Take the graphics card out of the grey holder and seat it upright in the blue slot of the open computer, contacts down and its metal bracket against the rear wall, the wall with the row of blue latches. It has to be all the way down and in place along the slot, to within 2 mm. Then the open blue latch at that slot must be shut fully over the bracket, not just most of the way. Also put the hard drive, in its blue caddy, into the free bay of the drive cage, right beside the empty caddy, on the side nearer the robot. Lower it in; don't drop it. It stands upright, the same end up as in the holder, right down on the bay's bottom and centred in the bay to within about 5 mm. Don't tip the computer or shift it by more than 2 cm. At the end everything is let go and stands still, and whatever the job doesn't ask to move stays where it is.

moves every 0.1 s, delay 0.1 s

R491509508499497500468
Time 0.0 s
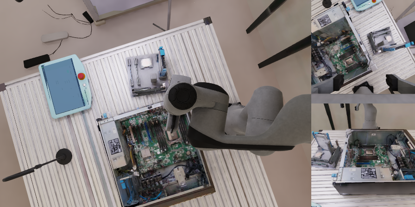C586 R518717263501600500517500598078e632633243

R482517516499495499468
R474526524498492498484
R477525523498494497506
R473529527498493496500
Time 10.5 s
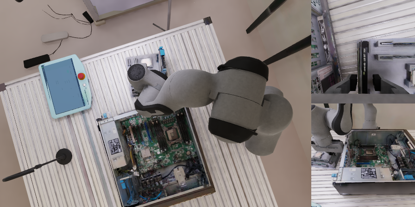C586 R487783288507600493487508599021e552643261

R500500500500500500487
R500500500500500500487
R500500500500500500487
R499492501
R499485502
R499471504
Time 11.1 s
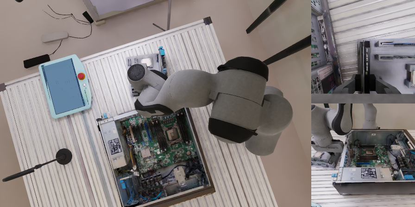C586 R487783288507600493487508599014e552643261

R499458506
R498445508
R498437509
R498432508501497501490
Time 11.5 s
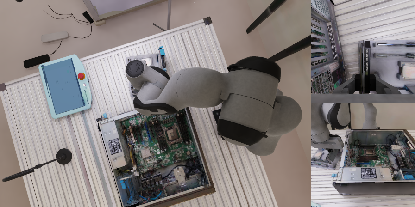C586 R487773289508599492487509599014e559639260

R499430506502494501490
R499427504502492501490
R498424503502490501490
R499429492502488501490
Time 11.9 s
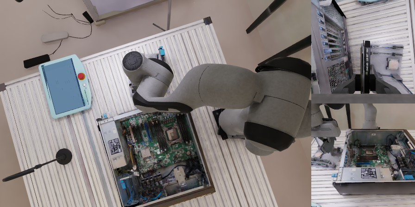C586 R487752290508599491482510598014e573632257

R499434481502486502490
R499455476502481502490
R499473475502476502490
R500489473503473502490
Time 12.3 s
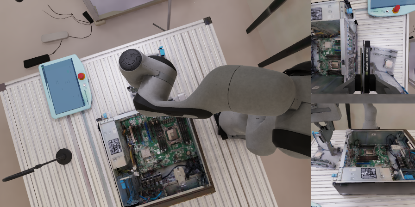C586 R488733284507599491468510594014e585628254

R501499471503472502490
R502503465503472502490
R502501460503471503490
R500499472503479503490
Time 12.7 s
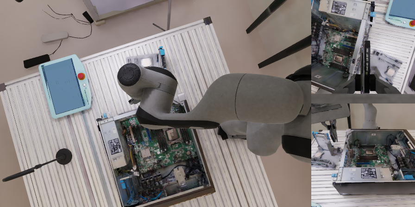C586 R488732273509599493444511582014e588627252

R500498471503479504490
R500498470503478505490
R499498478503482505490
R499498473503481505490
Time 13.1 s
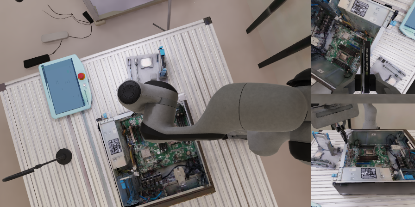C586 R489732262509599494428511568014e591627251

R499498468502478505490
R498498476502482505490
R498499471502480505490
R498499468502478506490
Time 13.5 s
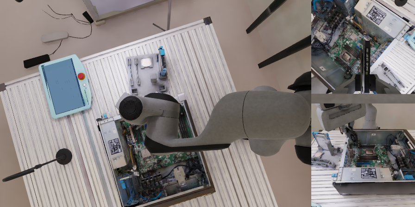C586 R490732252509600496416510554014e592627249

R498499476502482505490
R498498474502481505490
R498498472501478505490
R497500473501474506490
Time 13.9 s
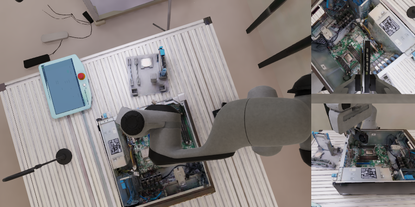C586 R491732243508600497407508537014e593627248

R497501475501473506490
R498511473501473506490
R498521472501473506490
R497520478501480505490
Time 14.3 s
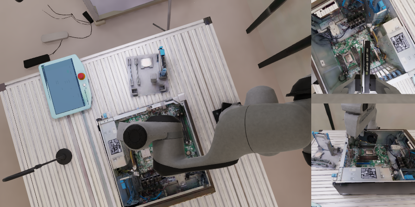C586 R491733234505600498401506511014e594627248

R495530486501482504490
R492540493501482503490
R489542497501483503490
R488549499501480503490
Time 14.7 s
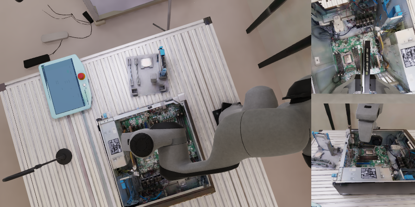C586 R493740229503600498400503493014e592627247

R488552499501477503490
R488541499501482503490
R488542500501488502490
R488541500501493502490
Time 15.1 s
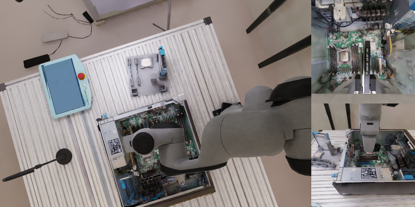C586 R493752229502600498403502475014e583628245

R488533500501496502490
R489534500501497502490
R489532501501497502490
R488530501501497503490
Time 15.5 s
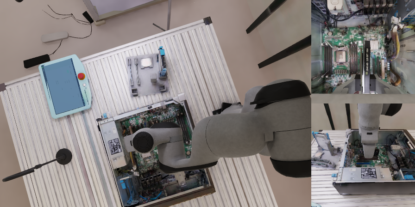C586 R493761229503600498404502473014e575630244

R489525501501497503490
R489523503501497502490
R489520504501498502490
R488518505501498502490
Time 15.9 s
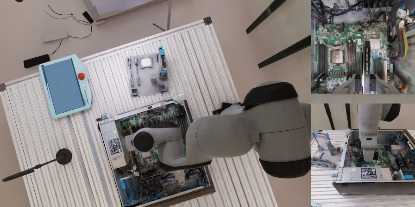C586 R492767229503600499404502472014e570632243

R488514505501498503490
R487514506501498503490
R487514507501498502490
R488515507500498502490
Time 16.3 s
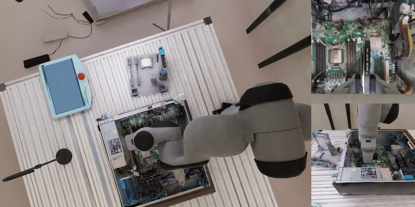C586 R492770230502600499404502473014e568633243

R488515508500498502490
R487514507500498502490
R487511505500498502490
R487509503500498502490
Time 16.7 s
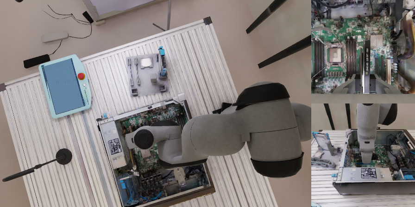C586 R492772231503600499404502473014e566634243

R487508502500498503490
R487507502500498503490
R487508502500498503490
R489508502
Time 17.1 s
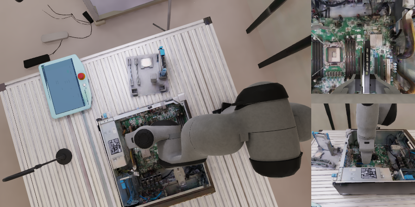C586 R492772232501600499404501472014e565634243

R492507502
R496504500
R499501498
R501498498
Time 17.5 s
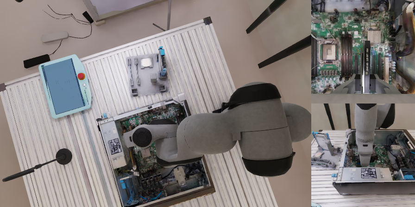C586 R489774233500600499404500471014e562636243

R501496498
R502496500
R502496501
R502497501
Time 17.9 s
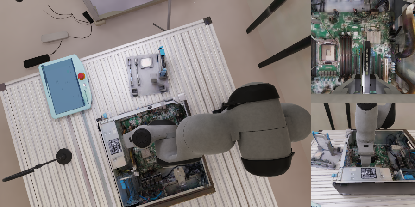C586 R489774232500600499404500471014e562636243

R502497501
R502497500
R502497500
R502497500
R502497500
R503497500
R503498500
R503499500
R503500500
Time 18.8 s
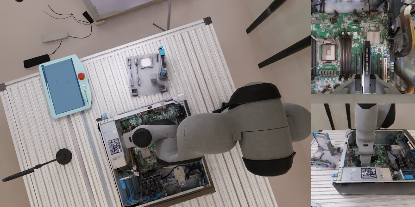C586 R489774232500600499404499471014e563636244

R502500500
hold
hold
hold
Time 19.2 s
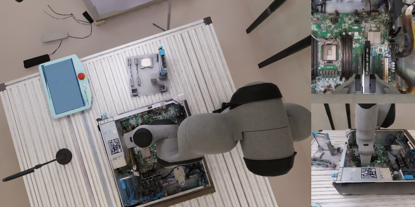C586 R489774232500600499404500471014e563635244

hold
R499502502
R498504503
R498506505
R498508506
R498508505
R498508503
R498508502
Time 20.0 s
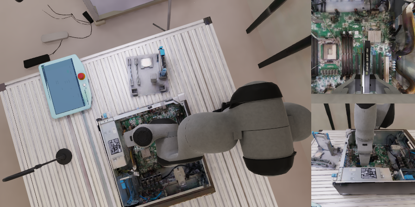C586 R489774233500600499404500471014e563635244

R498508501
R497507501
R497507501
R497507501
R497507501
R497506501
R497504501
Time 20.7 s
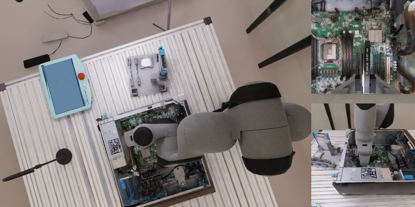C586 R490775234500600499404500471014e562636244

R497504501
R497503501
R498503500
R497501500
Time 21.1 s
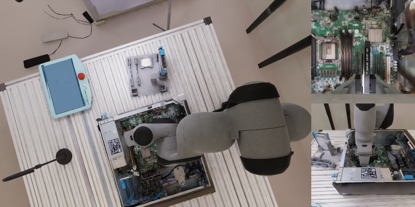C586 R490776234500600499404500471014e561636244

R498499500
R499497500
R500496500
R500496500
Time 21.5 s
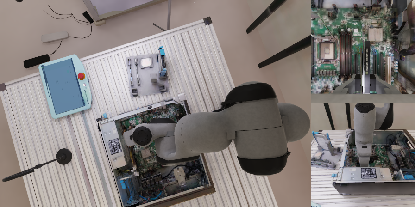C586 R489777234500600499404500471014e560637244

R500496500
R500496500
R500496500
R500496500
R500496500
R500496500
R500496500
R501497500
R502498500
R503502501
R503505502
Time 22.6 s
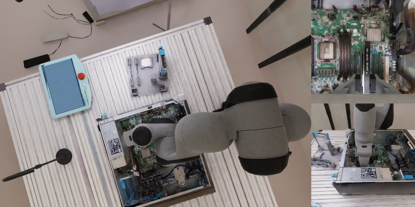C586 R488776234499600499404499471014e561637244

R503507502
R503509502
R503512502
R503514502
R503516502
R503519502
R503521502
R503522502
R503523502
R503526502
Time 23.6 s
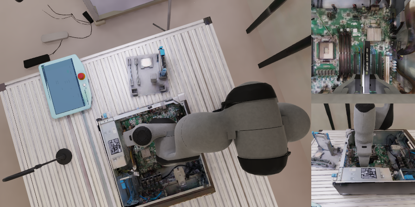C586 R488776234499600499404499471014e560637244

R503528502
R503530503
R503533503
R503535503
R500500500
R500500500500500500490
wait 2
R501497500
R501494499
R503492498
R506492496501500498490
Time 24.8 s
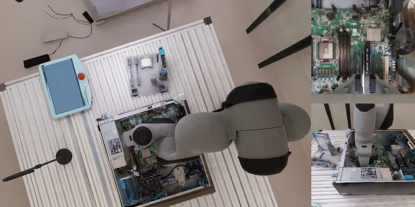C586 R488776234499600499404498471014e561637244

R507494496
R507497497
R507499496
R507501496
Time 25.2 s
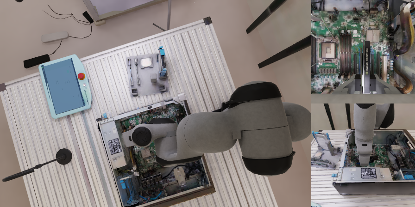C586 R488773234499600499405499470014e562636244

R507502496
R507502496
R506502496
R505501497
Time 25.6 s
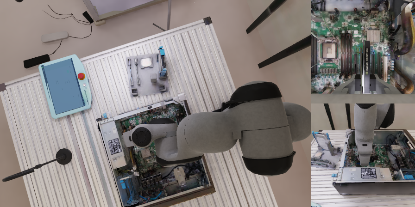C586 R489774233500600500405500470014e563636244

R503501498
hold
hold
hold
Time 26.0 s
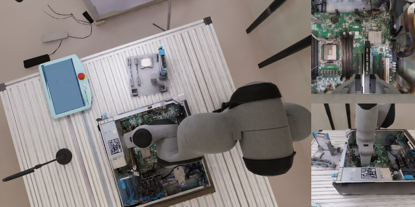C586 R490774233501600500404501471014e563636244

hold
R499501502
R498502504
R498505505
R498507505
R498507505
R498507505
R497506505
R497506505
R497506505
R496506505
R496506505
R497506504
